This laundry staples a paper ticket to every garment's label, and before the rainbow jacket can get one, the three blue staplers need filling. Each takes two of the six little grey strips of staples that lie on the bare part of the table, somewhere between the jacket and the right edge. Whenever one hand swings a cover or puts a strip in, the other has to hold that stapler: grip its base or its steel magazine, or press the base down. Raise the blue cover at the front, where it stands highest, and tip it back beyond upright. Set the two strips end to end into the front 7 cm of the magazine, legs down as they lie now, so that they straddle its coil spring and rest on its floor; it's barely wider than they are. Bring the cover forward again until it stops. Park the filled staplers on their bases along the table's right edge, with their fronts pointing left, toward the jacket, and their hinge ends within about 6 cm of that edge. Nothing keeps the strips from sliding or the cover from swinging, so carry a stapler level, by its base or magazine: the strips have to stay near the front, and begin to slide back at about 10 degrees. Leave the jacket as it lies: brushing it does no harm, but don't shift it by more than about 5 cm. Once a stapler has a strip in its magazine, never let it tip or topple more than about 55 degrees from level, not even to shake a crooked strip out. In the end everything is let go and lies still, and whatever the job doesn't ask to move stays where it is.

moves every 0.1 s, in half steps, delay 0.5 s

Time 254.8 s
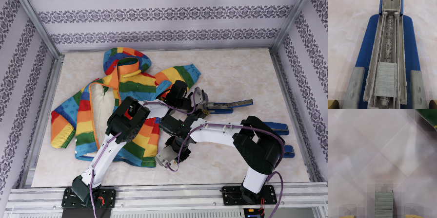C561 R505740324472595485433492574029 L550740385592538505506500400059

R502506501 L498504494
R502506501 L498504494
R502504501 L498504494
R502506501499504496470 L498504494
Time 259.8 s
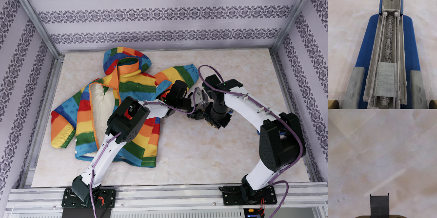C561 R550724357500600497572498431010 L550740385592538505506500400059

R530480568503560497491 L498504494
R527480567501560496491 L498504494
R522480541501544496491 L498504494
R520480534499538496491 L498504494
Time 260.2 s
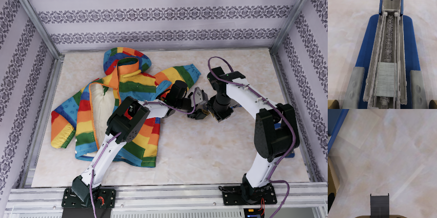C561 R554725367499600497549497413010 L550740385592538505506500400059

R518478528496534495491 L498504494
R517478539498534494491 L498504494
R519480530496530495491 L498504494
R520488511496522495491 L498504494
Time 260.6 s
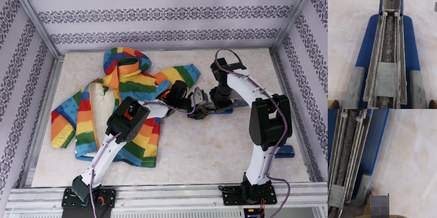C561 R556726379498600499524499403010 L550740385592538505506500400059

R519490501496516495491 L498504494
R515494496496510495491 L498504494
R514498498496508495491 L498504494
R512502499498506494491 L498504494
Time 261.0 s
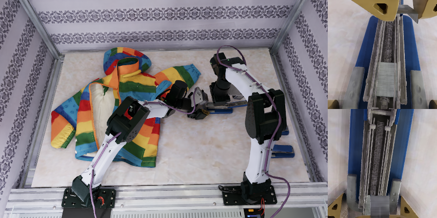C561 R555727385498600499510500400010 L550740385592538505506500400059

R511502501499506496491 L498504494
R513498501501504496491 L498504494
R515496500 L498504494
R514496498 L498504494
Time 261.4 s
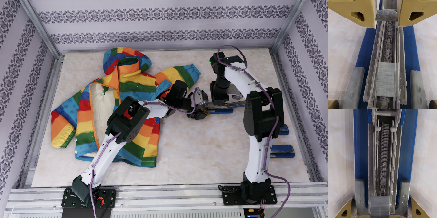C561 R555728386498600498504498400010 L550740385592538505506500400059

R513494496 L498504494
R513494496 L498504494
R515494496 L498504494
R513494496 L498504494
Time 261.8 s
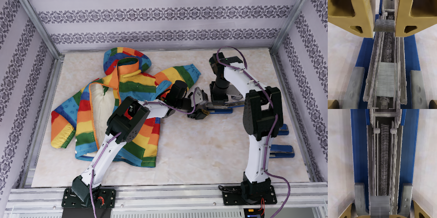C561 R555729386498600498502498400010 L550740385592538505506500400059

R511494495 L498504494
R511494495 L498504494
R509494495 L498504494
R507496494 L498504494
R505496495 L498504494
R503496495 L498504494
R501496498 L498504494
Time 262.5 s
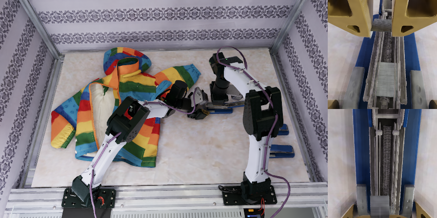C561 R556729387499600499502499400010 L550740385592538505506500400059

R501496498 L498504494
R500496500 L498504494
R498496501 L498504494
R498496501 L498504494
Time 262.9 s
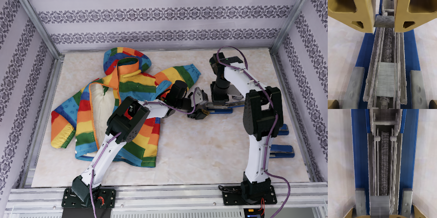C561 R557729386500600498502498400010 L550740385592538505506500400059

R498496501 L498504494
R498496501 L498504494
R498496501 L498504494
R498496501 L498504494
R498496501 L498504494
R498496501 L498504494
L498504494
L498504494
R500498500 L498506494
R501502502500502500491 L498504494
R501504502 L498504494
R501506502500504500491 L498504494
R501508502 L498504494
R501510502 L498504494
R501514502 L498504494
R501514502 L498504494
R499516504 L498504494
R498514507 L498504494
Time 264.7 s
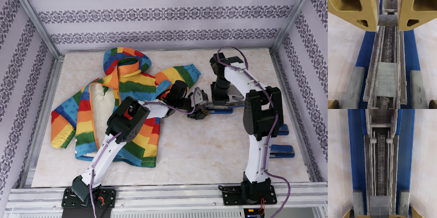C561 R557729386500600497501497400010 L550740385592538505506500400059

R499514511 L498504494
R498516513 L498504494
R498514513507502502491 L498504494
R498512513507502502491 L498504494
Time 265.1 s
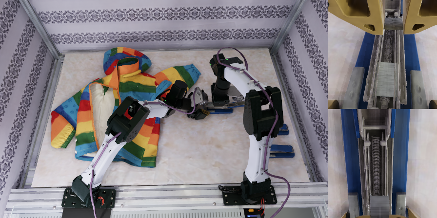C561 R557730384501600496501496400010 L550740385592538505506500400059

R498510513504502501491 L498504494
R497504518507502502491 L498504494
R497502518507502502491 L498504494
R496502516507502502491 L498504494
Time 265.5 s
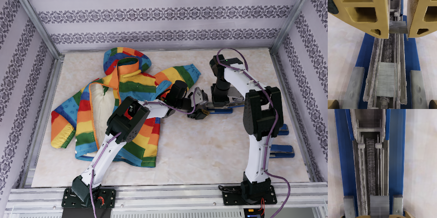C561 R557731384501600495501495400010 L550740385592538505506500400059

R497502511 L498504494
R498502507 L498504494
R500502506 L498504494
R500502506 L498504494
